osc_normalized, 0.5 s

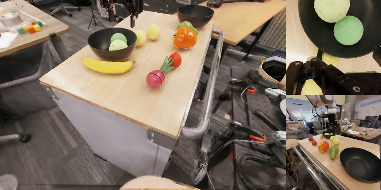R 664 17 91, 3 5 -100, 100 -6 2, 83. Camera 389 460 294, 27 -60 -75, -92 -40 -1

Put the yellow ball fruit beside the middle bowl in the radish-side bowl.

[-0.130, -0.174, -0.022, 0.121, -0.036, -0.188, -0.88]
